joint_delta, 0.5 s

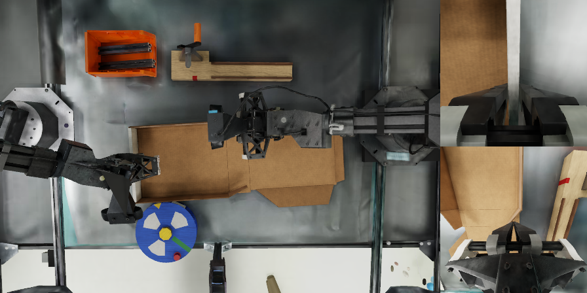R joints 0 11 25 1 38 -4, -3 -58 54, -1 26 -97, 100 5 0, 0. L joints -21 0 45 2 44 64, -94 214 28, 0 -1 -100, -6 100 -1, 8. Camera -22 5 864, -3 -1 -100, 0 -100 1

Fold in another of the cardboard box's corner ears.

R542543426483523549500 L502501501497503504492
